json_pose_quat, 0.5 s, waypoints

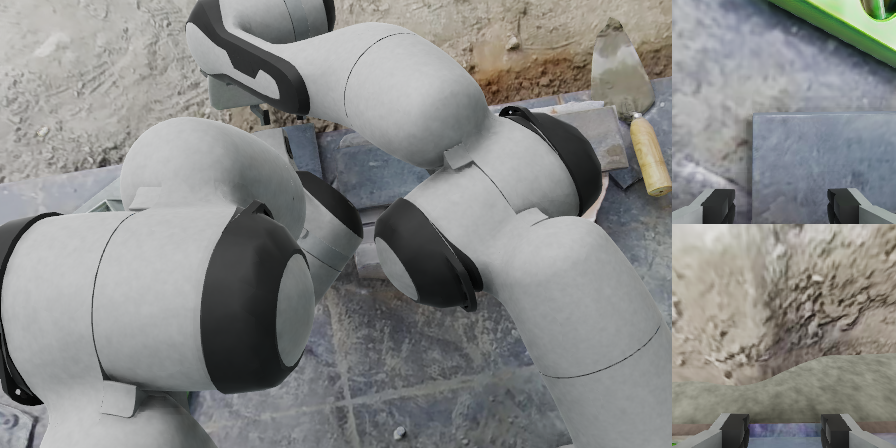R 606 92 19, -46 0 -89, -1 -100 1, 40. L 449 96 39, 19 -21 -96, 98 3 19, 50. Camera 105 96 1059, 29 -5 -96, -17 -99 0
{"right": {"position": [0.606, 0.092, 0.019], "rotation": [0.004, 0.971, -0.007, -0.237], "gripper": 0.040}, "left": {"position": [0.449, 0.096, 0.039], "rotation": [0.141, 0.696, 0.704, -0.007], "gripper": 0.050}}

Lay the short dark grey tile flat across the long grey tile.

{"right": {"position": [0.608, 0.091, 0.005], "rotation": [0.001, 0.972, -0.004, -0.234]}, "left": {"position": [0.449, 0.098, 0.021], "rotation": [0.142, 0.695, 0.705, -0.003], "gripper": 0.051}}
